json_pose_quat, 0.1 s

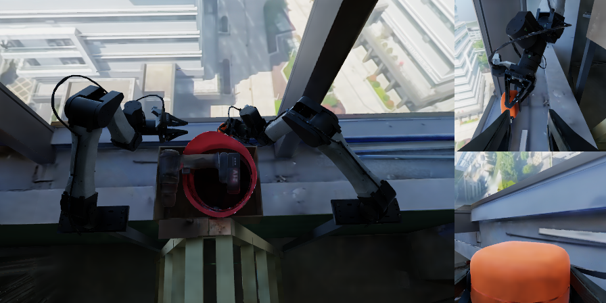R 383 -2 283, 36 66 -66, -6 -69 -72, 75. L 330 161 424, 4 -99 -13, -100 -4 -3, 34. Camera -176 23 1351, 40 -2 -92, -3 -100 1
{"right": {"position": [0.383, -0.002, 0.283], "rotation": [0.380, -0.906, 0.100, -0.158], "gripper": 0.075}, "left": {"position": [0.330, 0.161, 0.424], "rotation": [0.449, 0.536, -0.527, 0.483], "gripper": 0.034}}

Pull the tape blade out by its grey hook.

{"right": {"position": [0.385, 0.008, 0.241], "rotation": [0.346, -0.919, 0.080, -0.170], "gripper": 0.071}, "left": {"position": [0.330, 0.148, 0.381], "rotation": [0.423, 0.546, -0.546, 0.474], "gripper": 0.033}}
